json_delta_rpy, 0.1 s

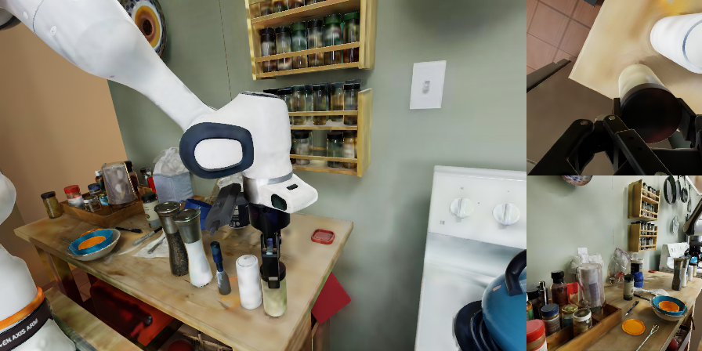R 321 -358 109, -2 2 -100, 88 48 -1, 51. Camera -53 -612 467, 78 54 -32, 54 -84 -9

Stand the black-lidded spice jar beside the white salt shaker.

{"arm": {"position": {"x": 0.7, "y": -0.3, "z": 0.0}, "grip": 0.13}}
